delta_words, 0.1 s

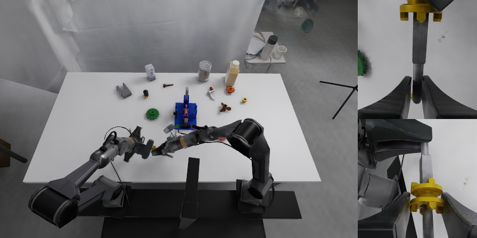R -91 842 341, -89 43 -16, 25 75 61, 34. L -170 831 373, 18 89 43, -35 46 -81, 10. Camera 927, 1 85 52, 100 -2 0

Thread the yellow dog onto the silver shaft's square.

R left 7 down 1 away 3 tipaway 1 close 2 L right 1 up 2 away 2 tipaway 0 close 10
